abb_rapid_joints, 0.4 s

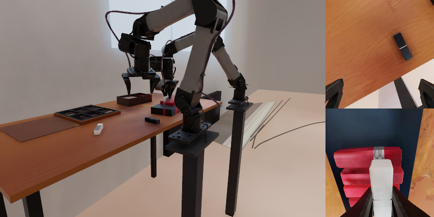R joints 45 127 104 -67 0 -51, 302 -6 80, 0 0 -100, 99 10 0, 20. L joints -1 74 57 -61 8 33, 249 282 153, 21 -14 -97, -57 -82 0, 89. Camera -290 914 287, 54 -80 -24, -83 -56 0
T_ROB_R: MoveAbsJ [45.2,126.8,104.4,-67.4,0.2,-50.6], vmax, fine, tool0;
T_ROB_R: g_MoveTo 20.0;
T_ROB_L: MoveAbsJ [-1.2,74.0,56.8,-60.6,8.2,33.1], vmax, fine, tool0;
T_ROB_L: g_MoveTo 89.4;

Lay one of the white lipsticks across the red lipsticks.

T_ROB_R: MoveAbsJ [45.0,127.4,104.0,-66.9,0.2,-50.8], vmax, fine, tool0;
T_ROB_R: g_MoveTo 16.2;
T_ROB_L: MoveAbsJ [7.4,83.9,60.5,-56.9,7.3,27.9], vmax, fine, tool0;
T_ROB_L: g_MoveTo 89.2;
